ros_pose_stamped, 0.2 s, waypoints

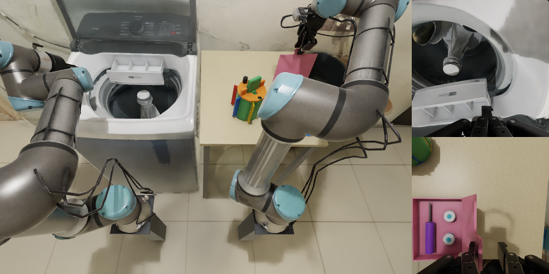R 599 -405 1059, 10 1 -99, 99 6 10, 36. L 489 499 1018, 64 -18 -74, 28 96 0, 0. Camera -184 3 1611, 52 -1 -85, 0 -100 2
right_pose: {position: {x: 0.5985, y: -0.4048, z: 1.0594}, orientation: {x: 0.683, y: 0.728, z: 0.040, w: 0.034}}
right_gripper: {position: 0.0365}
left_pose: {position: {x: 0.4885, y: 0.4985, z: 1.0178}, orientation: {x: 0.131, y: 0.924, z: -0.048, w: 0.355}}
left_gripper: {position: 0.0000}

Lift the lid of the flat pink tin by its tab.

right_pose: {position: {x: 0.5976, y: -0.4053, z: 1.0660}, orientation: {x: 0.683, y: 0.728, z: 0.040, w: 0.034}}
right_gripper: {position: 0.0359}
left_pose: {position: {x: 0.4886, y: 0.4983, z: 1.0178}, orientation: {x: 0.131, y: 0.924, z: -0.048, w: 0.355}}
